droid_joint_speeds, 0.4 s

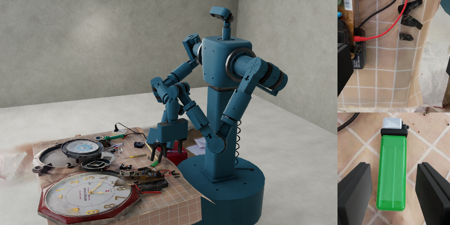R joints 154 -108 -14 69 37 -55 -120, 459 153 26, 41 41 -82, 71 -70 1, 33. L joints -120 -87 130 -118 -31 136 23, 425 305 131, 1 -1 -100, -99 -17 0, 72. Camera 945 1678 867, -32 -88 -34, -94 34 0

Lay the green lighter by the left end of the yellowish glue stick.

[-0.01, 0.00, 0.12, 0.06, -0.02, -0.12, -0.06, 0.49, 0.00, 0.00, 0.00, 0.00, 0.00, 0.00, 0.00, 0.01]
